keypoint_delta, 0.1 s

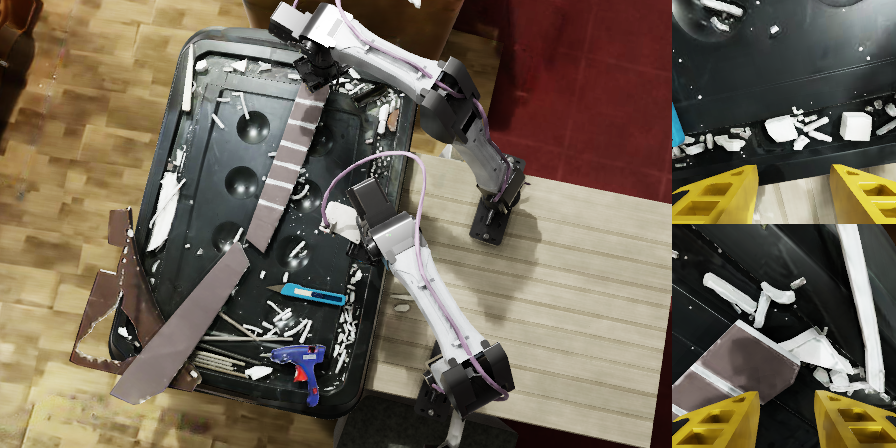R -27 1199 443, -1 100 3, 87 0 50, 31. L 52 1165 109, -20 98 7, 38 2 92, 41. Camera 1259, 0 99 12, 100 0 0

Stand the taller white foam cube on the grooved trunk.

R513486523495498506478499516 L508515529500502492508502499
